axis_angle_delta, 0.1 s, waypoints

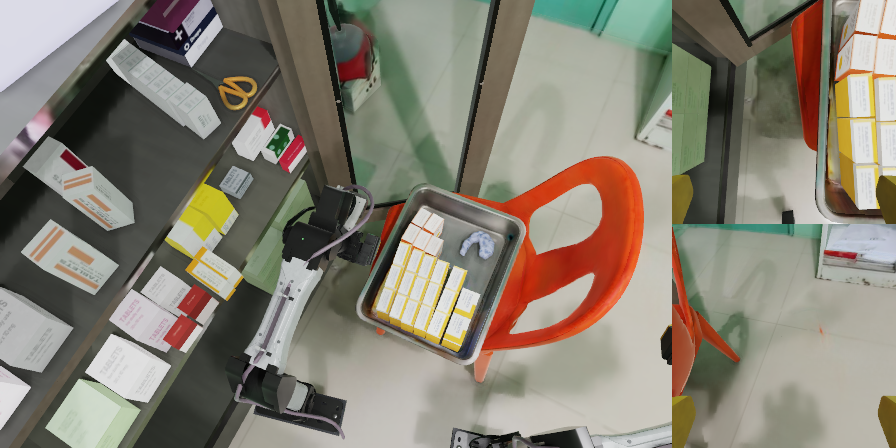R 275 -498 299, 84 3 -54, 2 -100 -3, 94. L 351 173 251, 43 -8 -90, -18 -98 0, 94. Camera -19 -5 1251, 36 19 -91, 23 -97 -11

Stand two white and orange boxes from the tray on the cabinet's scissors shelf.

left position: 3.9 -4.9 -3.2; rotation: 0.06 -0.04 -1.00 1.1
